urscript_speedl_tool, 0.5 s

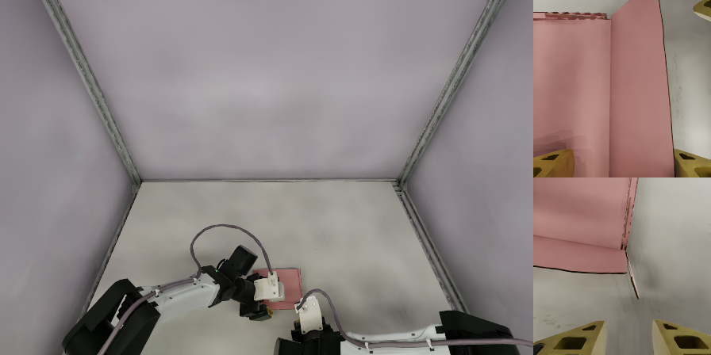R 121 800 236, 0 71 70, 98 -16 15, 23. L 13 807 288, 64 77 1, 2 -1 -100, 47. Camera 861, 0 71 70, 100 -1 0

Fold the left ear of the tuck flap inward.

speedl(in_tool([-0.001, -0.002, -0.001, 0.00, 0.00, 0.00]), a=5) # right
rq_move(190) # right
speedl(in_tool([-0.001, 0.000, 0.001, 0.00, 0.00, 0.00]), a=5) # left
rq_move(124) # left
